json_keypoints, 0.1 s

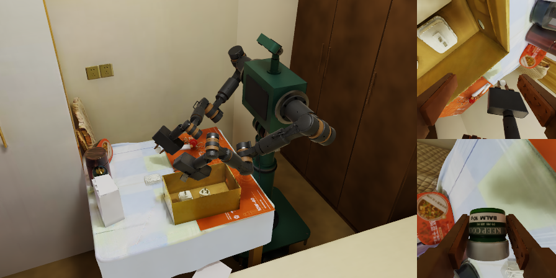R 565 -131 99, 40 -50 -77, -62 47 -63, 29. L 535 198 185, 28 -62 -73, 75 -33 57, 54. Camera 873 1473 1270, -28 -78 -56, -94 34 0
{"right": {"points": [516.6, -71.3, 191.2, 580.2, -142.8, 114.8, 549.7, -119.8, 83.7]}, "left": {"points": [501.1, 272.9, 272.8, 563.0, 185.7, 206.8, 507.2, 210.1, 164.2]}}

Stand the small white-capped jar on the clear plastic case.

{"right": {"points": [516.3, -70.3, 190.4, 568.1, -142.2, 108.0, 559.6, -118.2, 88.0]}, "left": {"points": [499.7, 270.3, 273.2, 561.4, 182.7, 207.8, 506.1, 206.7, 165.1]}}
